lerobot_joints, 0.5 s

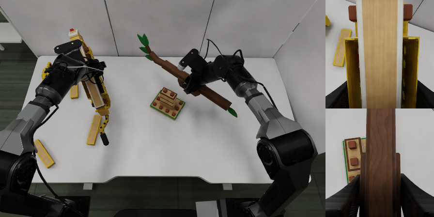R joints 19 111 -93 17 53 -40, 434 -100 194, 31 39 -87, 79 -62 1, 41. L joints -14 96 -81 20 48 -46, 438 257 231, 55 12 -83, 36 -93 11, 63. Camera 4 -2 856, 43 -1 -90, 2 -100 2
{"right_j1.pos": 18.7, "right_j2.pos": 111.0, "right_j3.pos": -92.7, "right_j4.pos": 17.0, "right_j5.pos": 53.1, "right_j6.pos": -40.0, "right_grip.pos": 42, "left_j1.pos": -14.2, "left_j2.pos": 95.7, "left_j3.pos": -80.5, "left_j4.pos": 20.3, "left_j5.pos": 47.9, "left_j6.pos": -46.0, "left_grip.pos": 63}

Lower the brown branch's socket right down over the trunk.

{"right_j1.pos": 24.9, "right_j2.pos": 117.1, "right_j3.pos": -101.5, "right_j4.pos": 17.5, "right_j5.pos": 55.6, "right_j6.pos": -41.5, "right_grip.pos": 0, "left_j1.pos": -14.2, "left_j2.pos": 95.7, "left_j3.pos": -80.5, "left_j4.pos": 20.3, "left_j5.pos": 47.9, "left_j6.pos": -46.0, "left_grip.pos": 22}
